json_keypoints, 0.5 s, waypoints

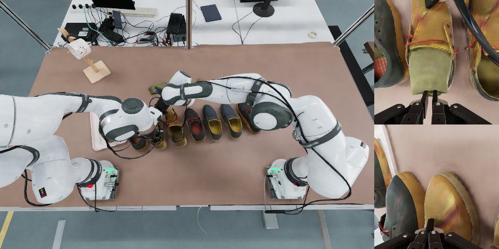R 327 240 71, -37 60 -71, 9 -74 -67, 0. L 170 208 143, -4 0 -100, 18 -98 -1, 11. Camera -48 16 931, 35 1 -94, 0 -100 -1
{"right": {"points": [370.9, 168.8, 156.4, 325.7, 247.7, 77.5, 327.4, 232.9, 64.2]}, "left": {"points": [175.0, 207.7, 262.7, 173.2, 192.8, 142.6, 167.5, 223.3, 142.9]}}

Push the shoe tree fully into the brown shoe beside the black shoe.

{"right": {"points": [370.7, 169.2, 144.0, 325.7, 248.6, 65.5, 327.3, 233.9, 52.2]}, "left": {"points": [171.6, 211.2, 266.7, 169.1, 200.6, 146.8, 165.1, 220.4, 146.8]}}
